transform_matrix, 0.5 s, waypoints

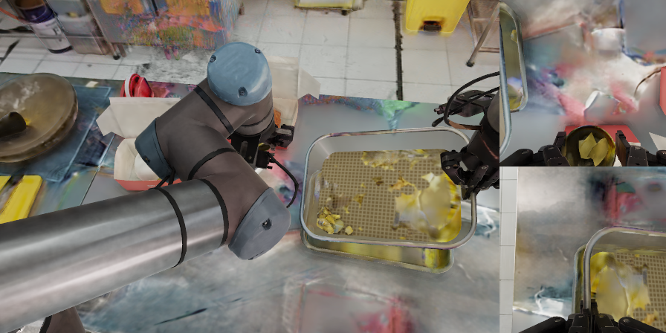R 427 -238 208, -1 -3 -100, 0 100 -3, 4. L 500 134 177, 36 6 -93, 0 100 7, 56. Camera 71 5 769, 52 19 -83, 20 -97 -9
right matrix: -1.000 -0.004 -0.015 0.427 -0.003 1.000 -0.029 -0.238 0.015 -0.029 -0.999 0.208; gripper: 0.004
left matrix: -0.934 -0.002 0.357 0.500 0.021 0.998 0.062 0.134 -0.357 0.065 -0.932 0.177; gripper: 0.056

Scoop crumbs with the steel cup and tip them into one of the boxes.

right matrix: -1.000 -0.003 -0.014 0.427 -0.003 1.000 -0.029 -0.238 0.014 -0.029 -0.999 0.208; gripper: 0.000
left matrix: -0.870 0.106 0.482 0.446 0.109 0.994 -0.020 -0.007 -0.482 0.035 -0.876 0.182; gripper: 0.017
